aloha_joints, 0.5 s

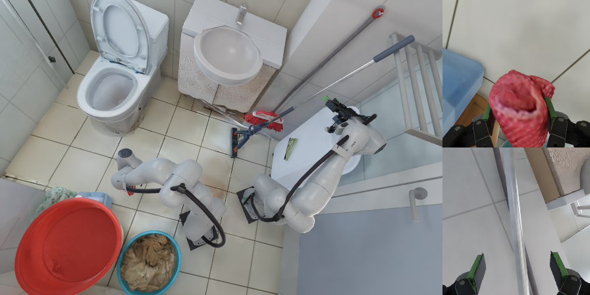R joints -53 -43 -9 -121 58 116 134, 322 -518 861, 95 -6 -31, 17 93 34, 88. L joints 21 23 16 -129 16 147 22, 397 569 166, -18 18 -97, -1 -98 -18, 66. Camera 27 414 1599, 26 -34 -90, -37 -90 24
[0.361, 0.399, 0.287, -2.252, 0.276, 2.566, 0.392, 0.75, -0.932, -0.756, -0.155, -2.117, 1.012, 2.025, 2.341, 1.00]

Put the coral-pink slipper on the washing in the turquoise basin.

[0.446, 0.108, 0.289, -2.525, 0.285, 2.625, 0.688, 0.31, -0.931, -0.755, -0.168, -2.102, 1.011, 1.995, 2.346, 1.00]
